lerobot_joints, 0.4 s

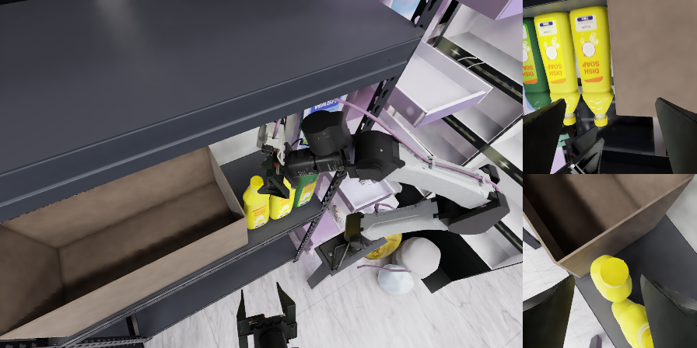R joints 47 56 68 -39 -6 -7, 191 -171 300, 52 73 -45, 83 -56 6, 64. L joints -111 139 122 -86 -54 81, -10 -61 129, 80 -17 -57, 27 96 10, 86. Camera -86 -22 800, 48 -26 -84, -47 -88 0
{"right_j1.pos": 47.5, "right_j2.pos": 55.7, "right_j3.pos": 67.7, "right_j4.pos": -39.2, "right_j5.pos": -6.2, "right_j6.pos": -6.8, "right_grip.pos": 73, "left_j1.pos": -111.1, "left_j2.pos": 139.4, "left_j3.pos": 121.9, "left_j4.pos": -85.7, "left_j5.pos": -54.2, "left_j6.pos": 80.7, "left_grip.pos": 99}

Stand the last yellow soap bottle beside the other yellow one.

{"right_j1.pos": 54.7, "right_j2.pos": 37.8, "right_j3.pos": 55.7, "right_j4.pos": -29.4, "right_j5.pos": -4.3, "right_j6.pos": -2.1, "right_grip.pos": 74, "left_j1.pos": -111.1, "left_j2.pos": 139.4, "left_j3.pos": 121.9, "left_j4.pos": -85.7, "left_j5.pos": -54.2, "left_j6.pos": 80.7, "left_grip.pos": 100}
